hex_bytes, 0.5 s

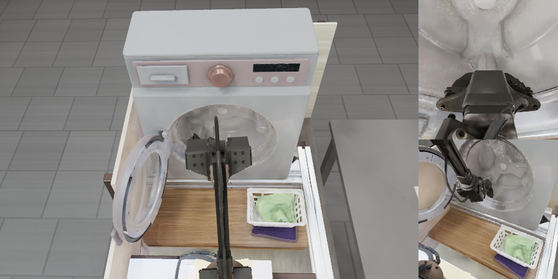R -50 786 590, -27 41 87, 77 64 -6, 44. Camera 927, -3 80 60, 100 4 0

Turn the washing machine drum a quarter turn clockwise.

8048047EE80080580B389
